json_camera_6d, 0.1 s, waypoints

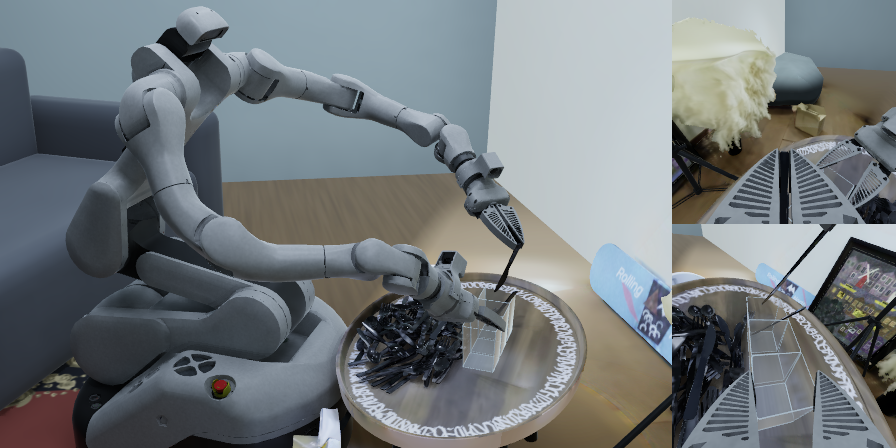R 321 219 1706, 57 41 71, 78 -1 -62, 80. L 399 40 1735, 34 71 -61, -93 14 -35, 12. Base. Camera 889, 0 -94 -34
{"right": {"position": [0.321, 0.219, 1.706], "rotation": [0.242, -0.914, 0.325, 0.781, -0.015, -0.624], "gripper": 0.080}, "left": {"position": [0.399, 0.040, 1.735], "rotation": [0.171, -0.687, -0.706, -0.925, 0.135, -0.355], "gripper": 0.012}, "base": [0.000, 0.000, 0.000]}

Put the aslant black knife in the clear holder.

{"right": {"position": [0.321, 0.219, 1.706], "rotation": [0.240, -0.915, 0.325, 0.782, -0.016, -0.623], "gripper": 0.077}, "left": {"position": [0.393, 0.106, 1.780], "rotation": [0.171, -0.687, -0.706, -0.925, 0.135, -0.355], "gripper": 0.011}, "base": [0.000, 0.000, 0.001]}
